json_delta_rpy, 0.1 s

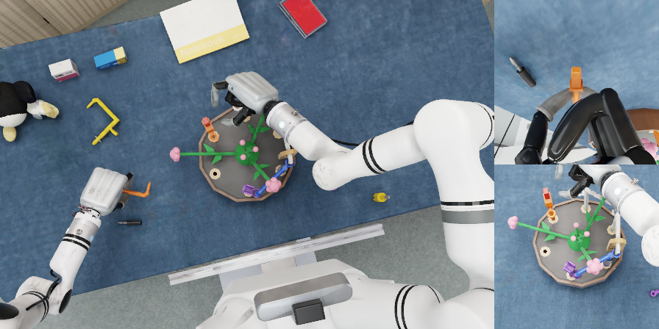R 432 52 204, -21 85 -48, 97 24 0, 31, tips -22 99 119, -37 126 139, -30 83 79, -44 83 63, -60 81 54. L 323 336 50, -20 -42 -88, 90 -45 1, 8, tips 14 101 114, 41 112 136, 32 81 77, 43 81 61, 56 86 48. Camera 225 42 1008, 10 -2 -99, -24 -97 0

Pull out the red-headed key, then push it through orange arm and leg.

{"right": {"position": {"x": -0.6, "y": 1.8, "z": -2.4}, "rotation": {"roll": -0.5, "pitch": 0.1, "yaw": -0.1}, "grip": 0.29}, "left": {"grip": 0.00}}
